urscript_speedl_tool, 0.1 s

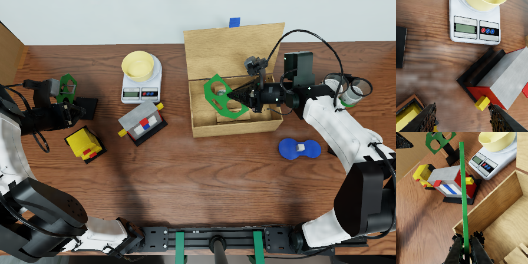R 81 584 330, -91 36 19, 36 49 79, 3. L -369 600 288, 33 77 55, 93 -36 -7, 40. Camera 799, -3 94 35, 100 3 0

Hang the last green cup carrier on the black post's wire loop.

speedl(in_tool([-0.008, -0.015, 0.017, 0.01, 0.49, 0.59]), a=5) # right
rq_move(255) # right
speedl(in_tool([-0.097, 0.238, 0.088, -0.72, -0.10, -0.64]), a=5) # left
rq_move(140) # left
